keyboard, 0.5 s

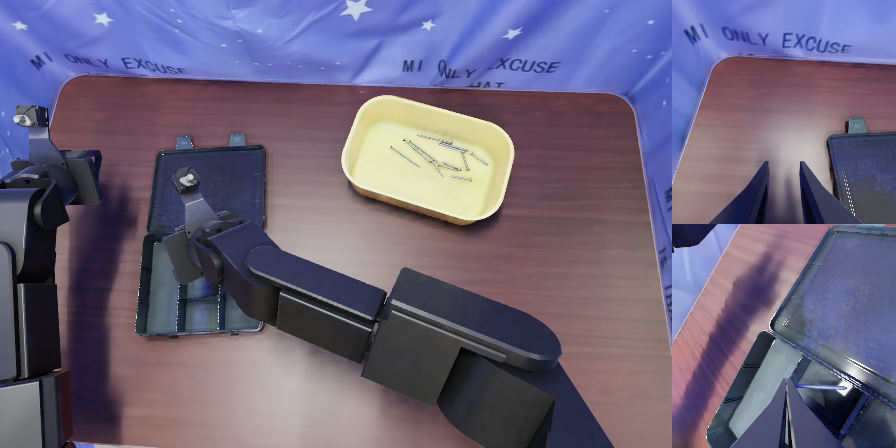R -243 651 191, -64 71 29, 73 45 51, 0. L -390 622 315, -1 66 75, 100 1 0, 23. Camera 723, -3 95 31, 100 4 0

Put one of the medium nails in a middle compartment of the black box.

R> f17 w1 x1
